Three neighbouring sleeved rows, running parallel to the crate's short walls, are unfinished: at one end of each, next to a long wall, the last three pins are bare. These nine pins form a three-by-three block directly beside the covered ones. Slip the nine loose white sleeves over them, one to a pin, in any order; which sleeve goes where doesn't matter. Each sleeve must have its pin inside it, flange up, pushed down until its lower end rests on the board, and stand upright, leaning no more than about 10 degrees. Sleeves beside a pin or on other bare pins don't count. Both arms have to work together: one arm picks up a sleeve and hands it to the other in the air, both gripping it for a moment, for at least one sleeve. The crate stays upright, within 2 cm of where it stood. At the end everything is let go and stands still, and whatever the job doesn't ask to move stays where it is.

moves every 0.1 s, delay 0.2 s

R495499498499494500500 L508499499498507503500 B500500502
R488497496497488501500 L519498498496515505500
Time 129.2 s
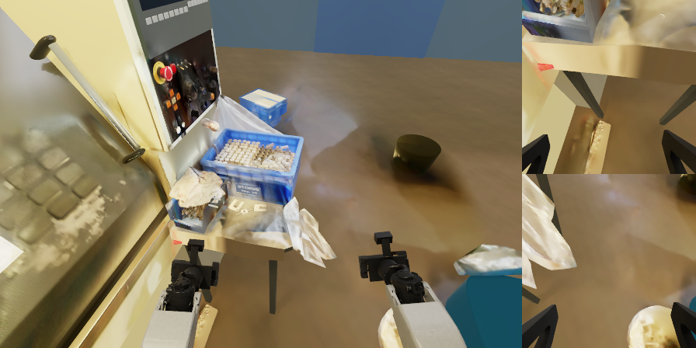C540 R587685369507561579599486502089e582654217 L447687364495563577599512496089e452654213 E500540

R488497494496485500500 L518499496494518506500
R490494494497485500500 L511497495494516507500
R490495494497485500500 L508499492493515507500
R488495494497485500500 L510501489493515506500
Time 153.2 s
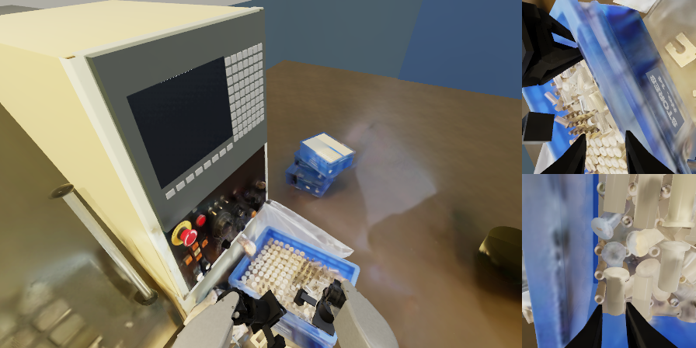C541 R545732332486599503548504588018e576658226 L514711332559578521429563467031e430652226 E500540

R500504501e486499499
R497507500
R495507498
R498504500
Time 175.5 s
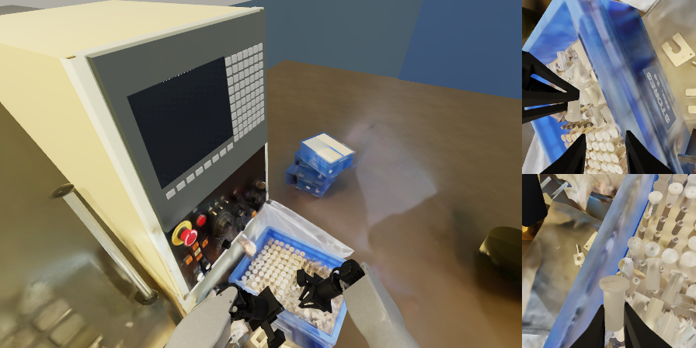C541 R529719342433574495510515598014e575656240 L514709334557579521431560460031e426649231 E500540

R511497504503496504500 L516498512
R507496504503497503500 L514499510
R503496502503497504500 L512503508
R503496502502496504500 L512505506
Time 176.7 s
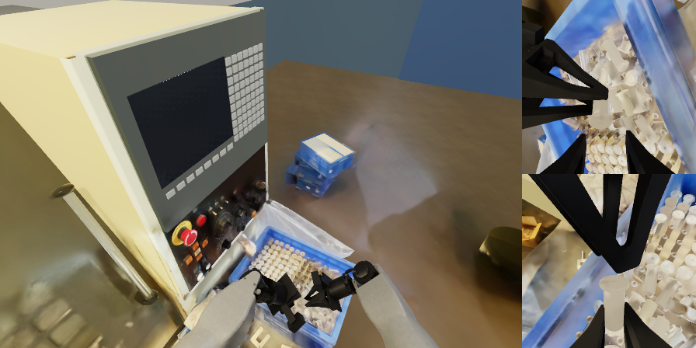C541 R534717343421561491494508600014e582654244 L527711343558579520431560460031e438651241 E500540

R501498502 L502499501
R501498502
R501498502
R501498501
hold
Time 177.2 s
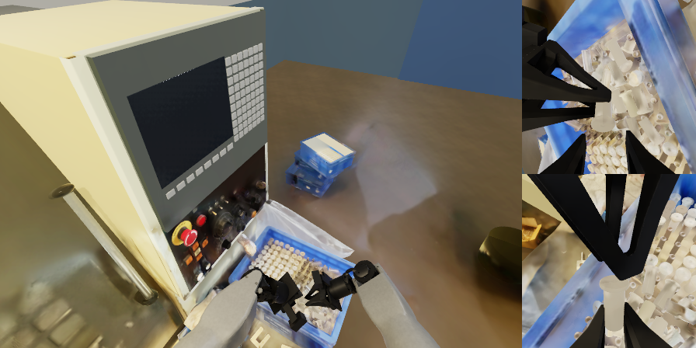C541 R534717343420560491494507600014e582654244 L528711344558579520431560460031e439651242 E500540

hold
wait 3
L502502500
L505503500501499500500
L506504500
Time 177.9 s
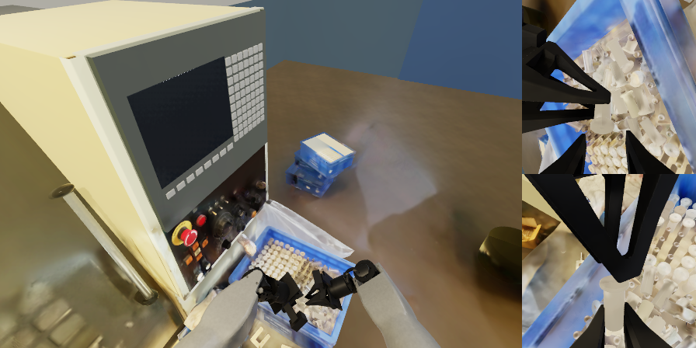C541 R534717343420560491494507600014e582654245 L528711344558579520431561460031e440651242 E500540

L507504500
L505504500
L504505500
L502501501501500500495
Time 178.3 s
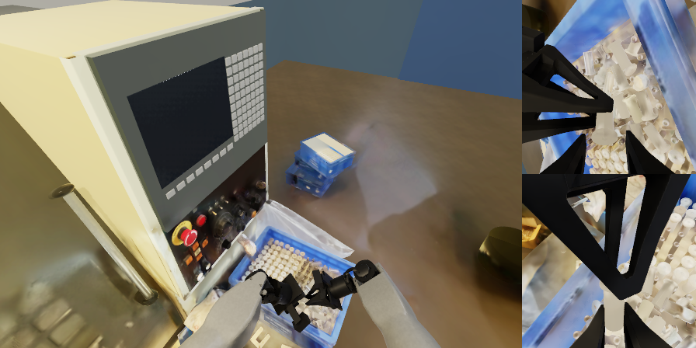C541 R534717343420560491494507600014e582654245 L531713344558579521431561461031e441652242 E500540

L501500501501500500495
L500499500500500500490
L499499500500499500490
L499499500500499500490
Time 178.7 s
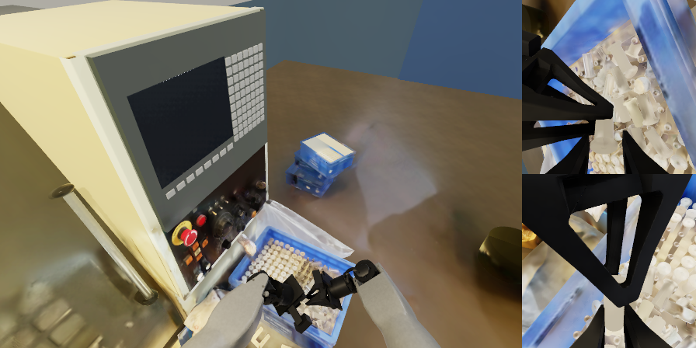C541 R534717343420560491494507600014e582654245 L531714344558579521431561461025e442652242 E500540

L499499500500500500491
L499500500500500501495
L499499500500500501495
L500499500500500500495
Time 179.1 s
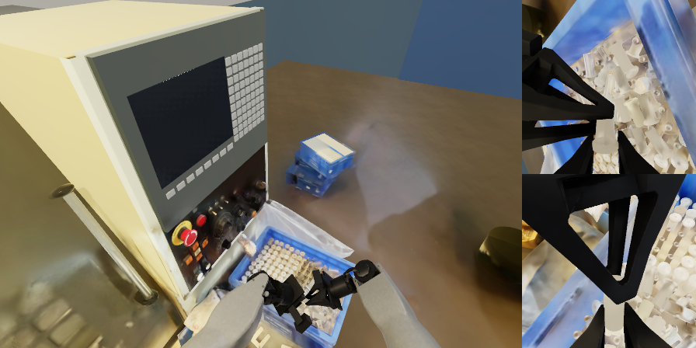C541 R534717343420560491494507600014e582654245 L532714344558579522431561461019e442652242 E500540

L499500500500500500505
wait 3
R500499500500500500518
R499499500500500500518
R500499500500500500513
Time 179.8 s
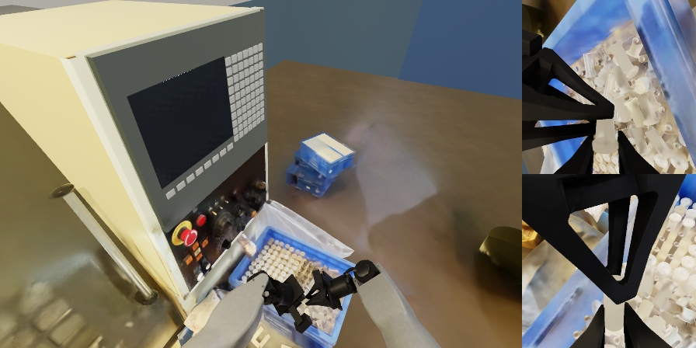C541 R534717343420560491494507600016e582654245 L531714344558579522431561461019e442652242 E500540

hold
hold
hold
hold
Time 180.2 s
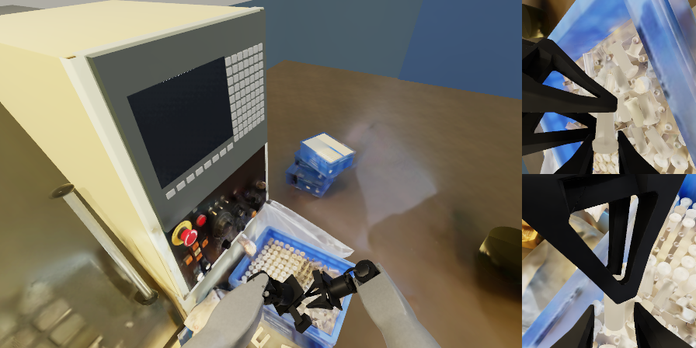C541 R534717343420560491494507600031e583654244 L531714344558579522431561461019e442652242 E500540

R511490501 L496493500
R522482502 L491488500
R522483504501503492500 L482492505498496507500
R515488504501506485500e521500488 L472499513497491514500
R499494498501506483500e515501486 L474503517497490516500
R491500493500505483500 L477503520497491516500
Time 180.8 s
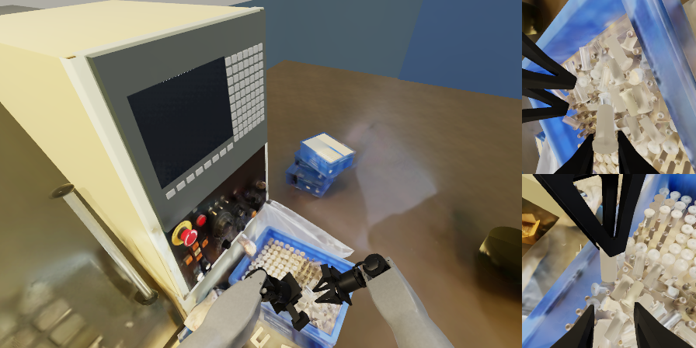C541 R542711346424565494498507600031e587654244 L527712345552583522429556457019e441651243 E500540

R491502496500506483500 L479504521497491516500
R489500497500506484500 L480504521497490515500
R492498499501504491500 L479506520497490515500
R496497500 L479508519497491516500
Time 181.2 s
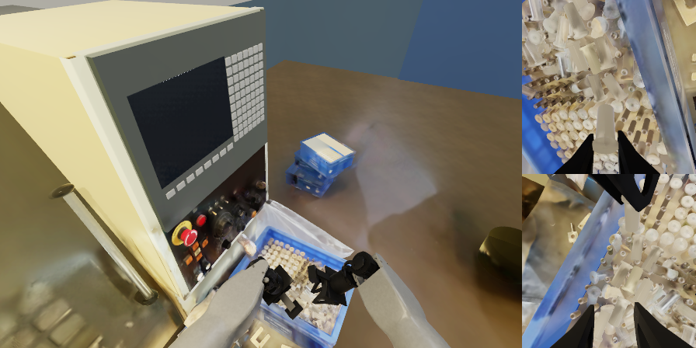C541 R539712344442582499508507599031e589654239 L515715352527594523425535444019e444650248 E500540

L479508519497491516500
L481506519497491515500
L489502513498494509500
L492503511498495508500
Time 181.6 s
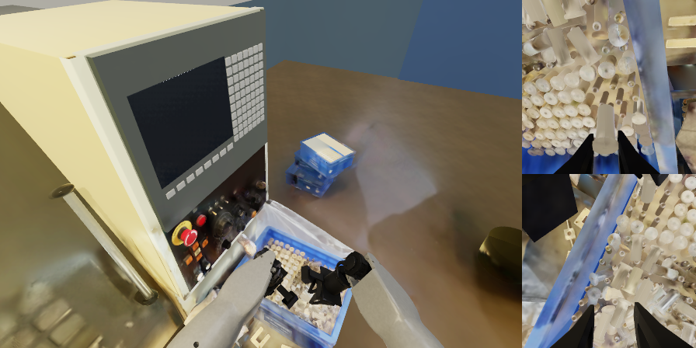C541 R537712344446584501510506599031e589655238 L505719358502598520427515433019e449648255 E500540

L490505509498495509500
L489508507498495509500
L493504507499496506500
L496503506499498503500
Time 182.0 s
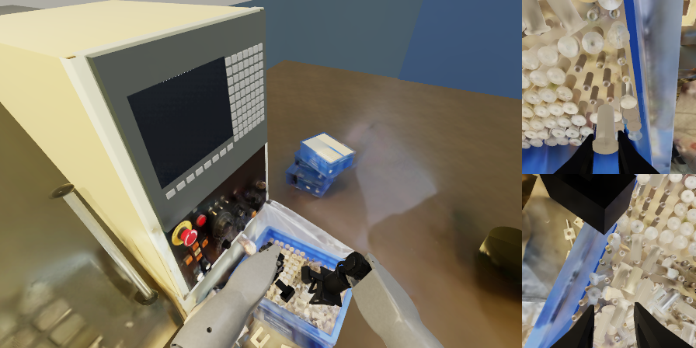C541 R537712344446584501510505599031e589655238 L499722362488598516432503427019e454647261 E500540

L498505504
L499506502
L499507501
L499506502
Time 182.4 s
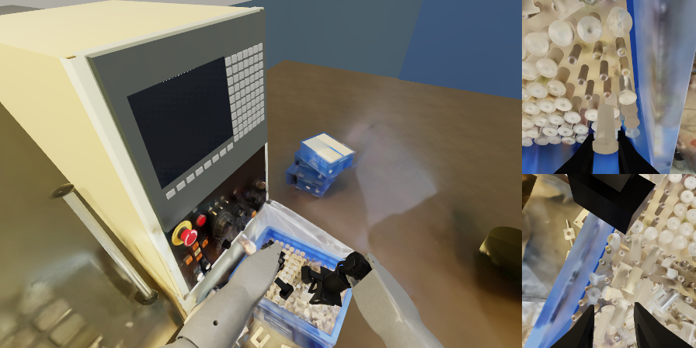C541 R537712344446584501510505599031e589655238 L497724364483598514434500425019e456645264 E500540

L499504502
L500501502
L501499501
L502499501
